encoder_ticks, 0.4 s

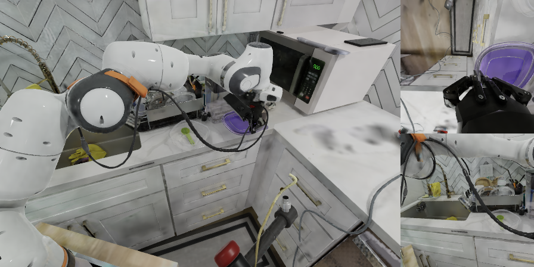R joints -19 43 -29 -68 20 114 8, 613 -481 86, 8 -10 -99, 82 58 0, 12. Camera -42 -430 588, 74 20 -64, 26 -97 -1
1834,2540,1716,1279,2278,3345,2136,12

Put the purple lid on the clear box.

1866,2488,1703,1200,2265,3360,2150,0
